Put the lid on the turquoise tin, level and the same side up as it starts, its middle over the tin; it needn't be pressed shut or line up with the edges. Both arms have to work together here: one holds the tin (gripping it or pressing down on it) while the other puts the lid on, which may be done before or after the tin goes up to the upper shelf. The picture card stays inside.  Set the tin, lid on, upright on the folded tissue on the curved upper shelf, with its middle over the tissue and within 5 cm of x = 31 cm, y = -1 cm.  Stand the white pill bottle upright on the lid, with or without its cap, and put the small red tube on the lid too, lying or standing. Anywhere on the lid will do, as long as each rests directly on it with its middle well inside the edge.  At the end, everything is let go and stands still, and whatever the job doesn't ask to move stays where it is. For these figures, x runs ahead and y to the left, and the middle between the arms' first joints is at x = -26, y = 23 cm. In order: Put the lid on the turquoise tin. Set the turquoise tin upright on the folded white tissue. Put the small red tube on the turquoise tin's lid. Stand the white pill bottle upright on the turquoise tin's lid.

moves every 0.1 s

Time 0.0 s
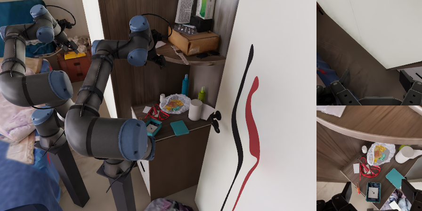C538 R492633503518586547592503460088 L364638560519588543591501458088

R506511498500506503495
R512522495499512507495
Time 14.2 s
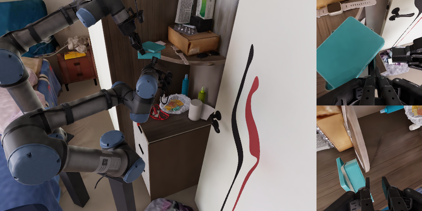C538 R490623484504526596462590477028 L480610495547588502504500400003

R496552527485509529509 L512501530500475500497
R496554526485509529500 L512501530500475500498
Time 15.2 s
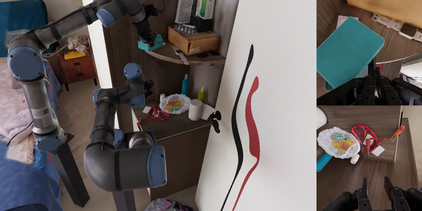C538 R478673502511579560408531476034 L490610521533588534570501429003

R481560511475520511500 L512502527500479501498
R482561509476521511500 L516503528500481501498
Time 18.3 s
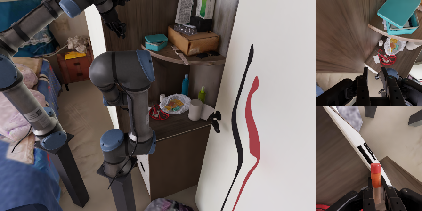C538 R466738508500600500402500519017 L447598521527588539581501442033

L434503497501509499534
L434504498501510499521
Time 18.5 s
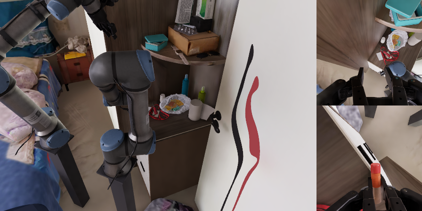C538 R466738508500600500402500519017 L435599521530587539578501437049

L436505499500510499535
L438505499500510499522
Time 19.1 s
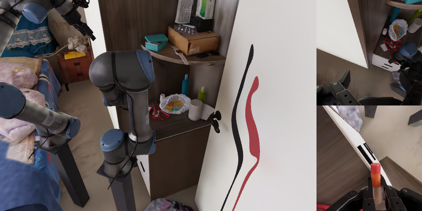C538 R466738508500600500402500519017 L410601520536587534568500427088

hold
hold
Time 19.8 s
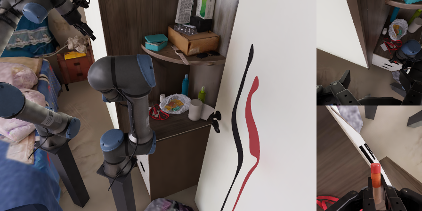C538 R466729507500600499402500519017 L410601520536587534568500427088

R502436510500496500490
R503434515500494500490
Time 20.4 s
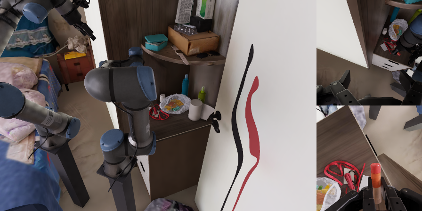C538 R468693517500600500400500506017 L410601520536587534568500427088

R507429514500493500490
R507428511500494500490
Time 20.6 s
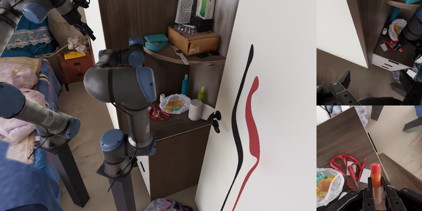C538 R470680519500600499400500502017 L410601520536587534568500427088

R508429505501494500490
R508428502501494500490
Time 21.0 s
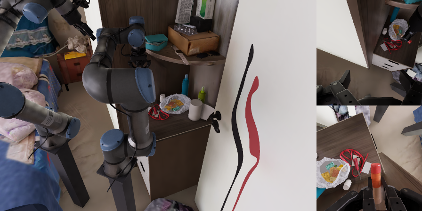C538 R472653519500600500400500494017 L410601520536587534568500427088

R509428497500495500490
R508429497500495500490
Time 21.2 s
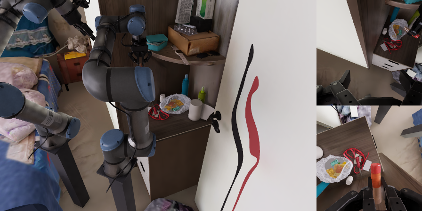C538 R474640519500600500400500491017 L410601520536587534568500427088

R510429499500494500490
R511429501500494500490
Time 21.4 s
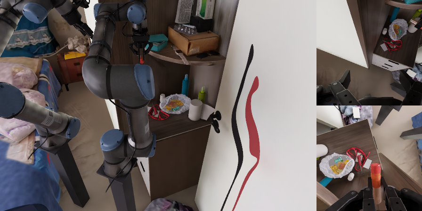C538 R476627519500600500401500487017 L410601520536587534568500427088

R518434513500492500490
R524439523500491500490
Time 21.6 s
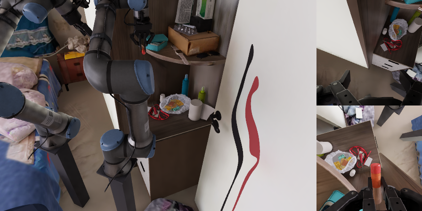C538 R479615521500600500402500482017 L410601520536587534568500427088

R531450538501490500490
R534458545501490500490
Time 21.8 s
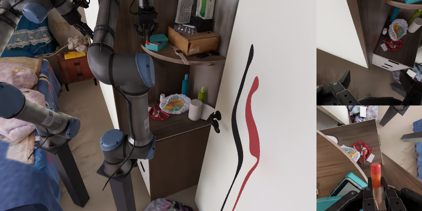C538 R485606528500600500403500476017 L410601520536587534568500427088

R531471550500490500490
R527477550500491500490
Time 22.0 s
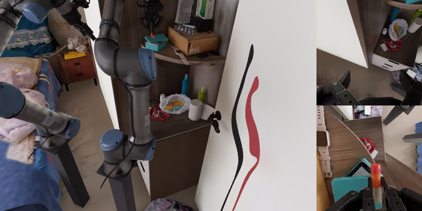C538 R489601535500600500404501471017 L410601520536587534568500427088

R512490543500495500490
R501499535
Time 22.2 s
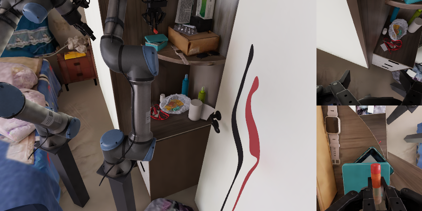C538 R493599545500600500406501467017 L410601520536587534568500427088

R495503518
R498501507
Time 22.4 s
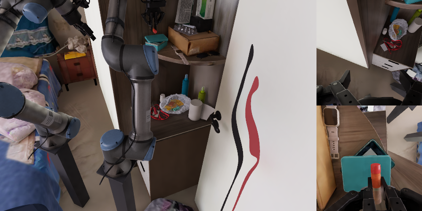C538 R492600548500600500406500467017 L410601520536587534568500427088

R500500500
hold
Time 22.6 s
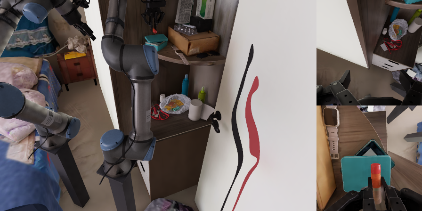C538 R492600548500600500406500467017 L410601520536587534568500427088

hold
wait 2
R499509501
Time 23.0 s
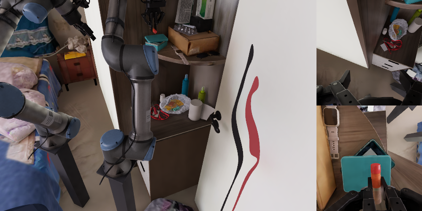C538 R492600548500600500406500467017 L410601520536587534568500427088

R499519502500501500490
R499523502
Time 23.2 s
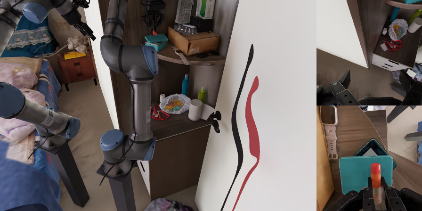C538 R492604549500600500405500468017 L410601520536587534568500427088

R499518502500502500490
R499512501
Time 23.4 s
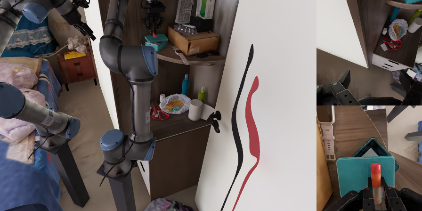C538 R491607549500600500405500469017 L410601520536587534568500427088

R500509500
R500504500
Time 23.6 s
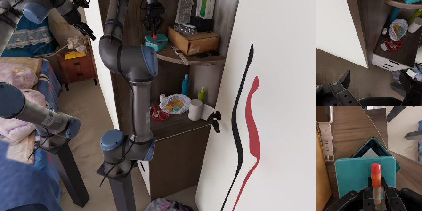C538 R491608549500600500405500469017 L410601520536587534568500427088

R500502500
hold
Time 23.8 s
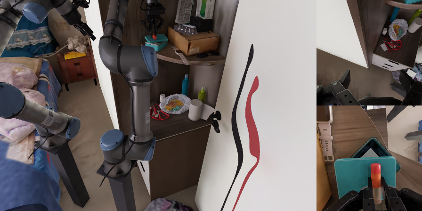C538 R491609549500600500405500469017 L410601520536587534568500427088

hold
R500500500500500500514
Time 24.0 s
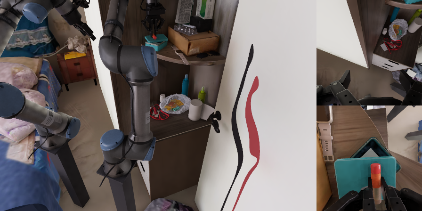C538 R491609549500600500405500469017 L410601520536587534568500427088

R500500500500500500513
R500500500500500500513
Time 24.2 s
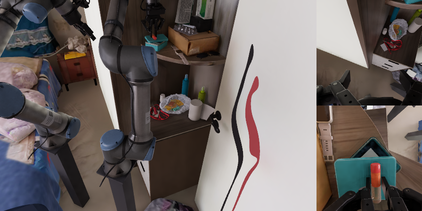C538 R491609549500600500405500469027 L410601520536587534568500427088

R500500500500500500507
R500489500
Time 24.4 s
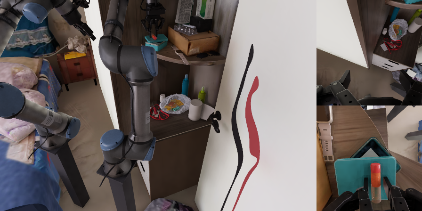C538 R491608549500600500405500469031 L410601520536587534568500427088

R500478500
R506475484506503501500
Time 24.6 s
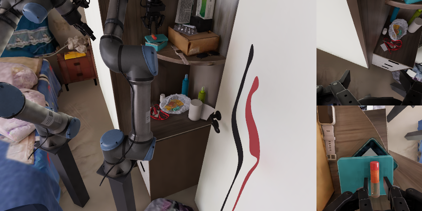C538 R492604549500600501405501469031 L410601520536587534568500427088

R511480468511506502500
R518494447518510503509
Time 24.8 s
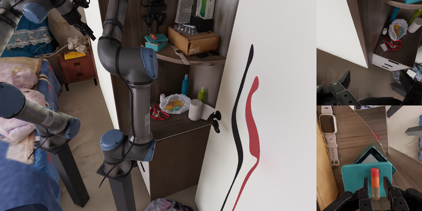C538 R493601544500600507404501472031 L410601520536587534568500427088

R520503439521512503509
R523514432523513504514
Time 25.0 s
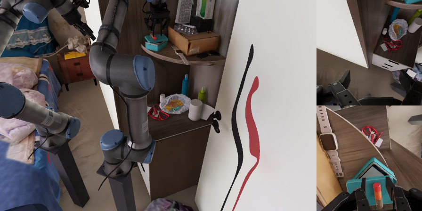C538 R498602530499597523402503482039 L410601520536587534568500427088

R523513433524513504506
R523522436524513503510
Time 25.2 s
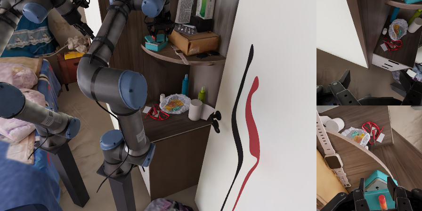C538 R501604521499594534401503488044 L410601520536587534568500427088

R521529439523512503505
R518545451520510502508
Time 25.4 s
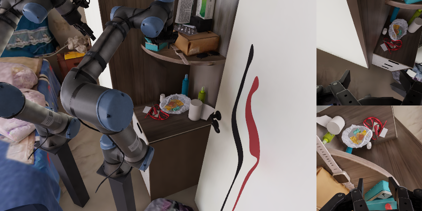C538 R505609509501588548400503497049 L410601520536587534568500427088

R516554460518509502500
R510566477513506501500
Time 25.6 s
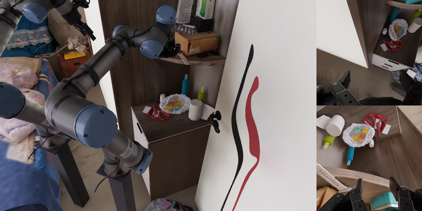C538 R508621500503580560400501504052 L410601520536587534568500427088

R507570488509504501500
R502573501505501501500
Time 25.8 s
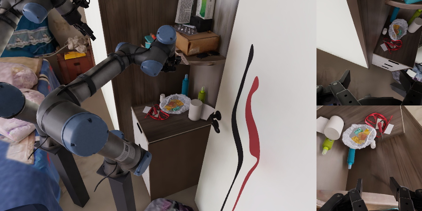C538 R509630499504577563400501506053 L410601520536587534568500427088

R501573505504501501500
R499572509503500500500
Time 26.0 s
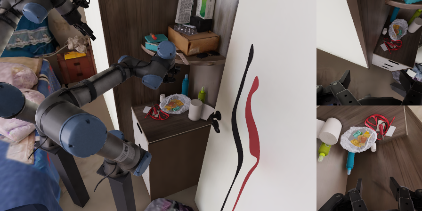C538 R510647500504575566400500506053 L410601520536587534568500427088

R499573510503499500500
R499571515501497500500
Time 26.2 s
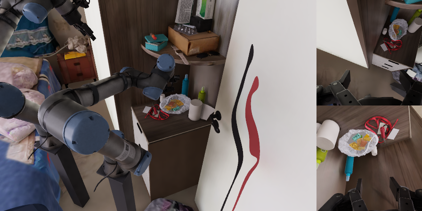C538 R510657501505574567400501506053 L410601520536587534568500427088

R499570519500496500500
R499566525498495499500
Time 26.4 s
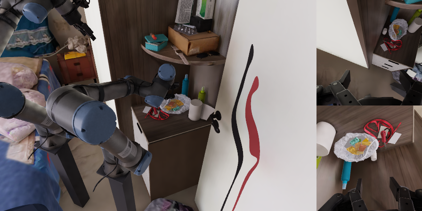C538 R510669505503574568400500504053 L410601520536587534568500427088

R499564528496494498500
R499559535494491498500
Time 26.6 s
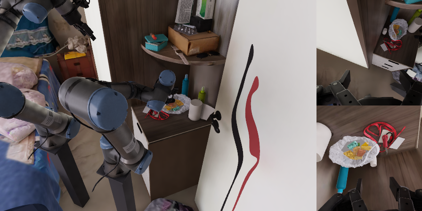C538 R509681510501575566400502500053 L410601520536587534568500427088

R498556539492490498500
R498550544491488498500
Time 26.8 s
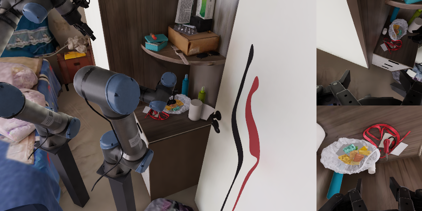C538 R509694518497579561400503492053 L410601520536587534568500427088

R498545547490487497500
R499539550489486497500
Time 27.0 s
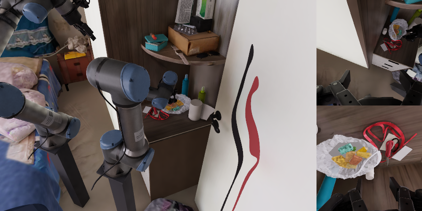C538 R509702527494583556401504483053 L410601520536587534568500427088

R499536551488485497500
R499530553487485497500
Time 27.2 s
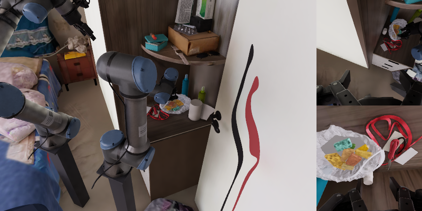C538 R509708537491587549404504474053 L410601520536587534568500427088

R499527554486484497500
R498523554486484497500
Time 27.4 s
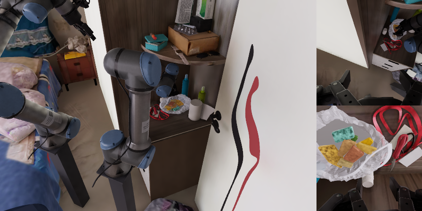C538 R509712547488591540407503464053 L410601520536587534568500427088

R499522553486484497500
R499518544488487497500
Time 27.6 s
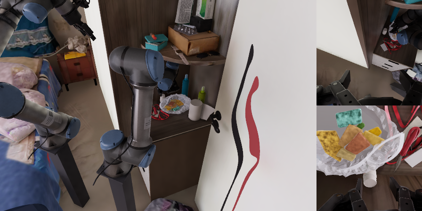C538 R509716556486594530411502455053 L410601520536587534568500427088

R499514535491490497500
R499508517495495499500
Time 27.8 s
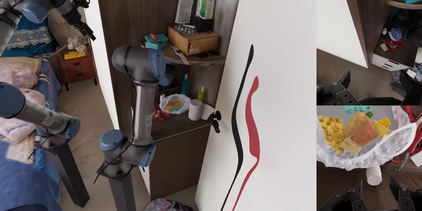C538 R509718562486596525414501450053 L410601520536587534568500427088

R499504507498497500500
hold
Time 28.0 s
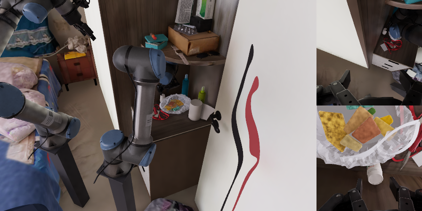C538 R508719563486596524414500449053 L410601520536587534568500427088

hold
hold
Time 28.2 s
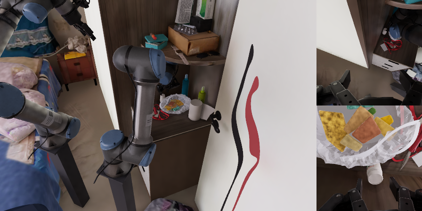C538 R508719562486596524414500448053 L410601520536587534568500427088

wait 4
R497512503
R494525506
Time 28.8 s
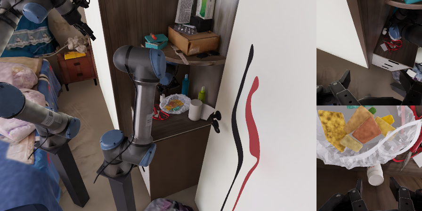C538 R508721563486596524414500448053 L410601520536587534568500427088

R494531506
R495527504
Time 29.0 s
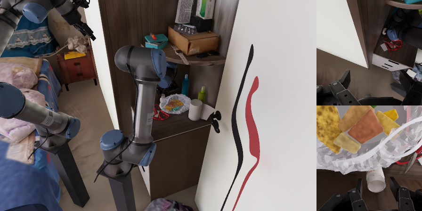C538 R507725564485596524414500448053 L410601520536587534568500427088

R497518502
R497513502
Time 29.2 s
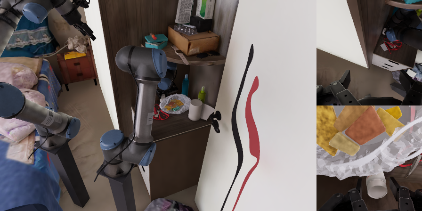C538 R507729565485596524414500448053 L410601520536587534568500427088

R499507501
R499504500
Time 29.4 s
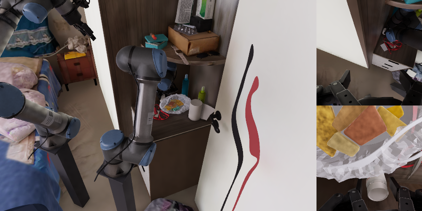C538 R507731565485596524414500448053 L410601520536587534568500427088

R499501500500500500460
R499501500500500500460
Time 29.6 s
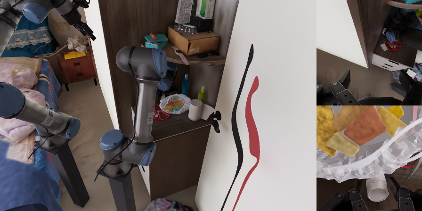C538 R507731565485596524414500448045 L410601520536587534568500427088

R499501500500500500460
R499501500500500500463
